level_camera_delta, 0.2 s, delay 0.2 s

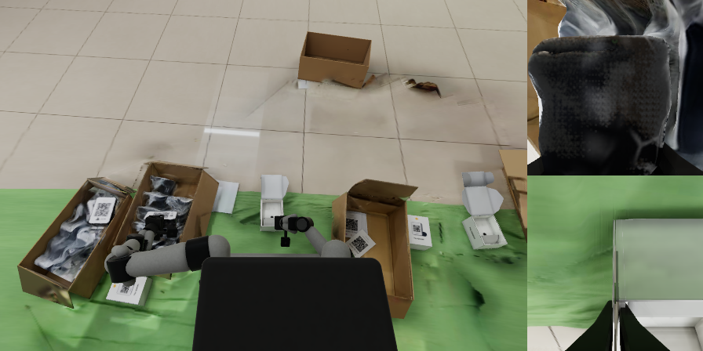R 80 1329 483, -5 93 37, -100 -5 0, 4. L -491 1216 452, 7 72 69, -14 69 -71, 48. Camera 1408, -1 87 49, 100 1 0

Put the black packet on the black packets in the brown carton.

R500500500500500500496 L497508501501500502456
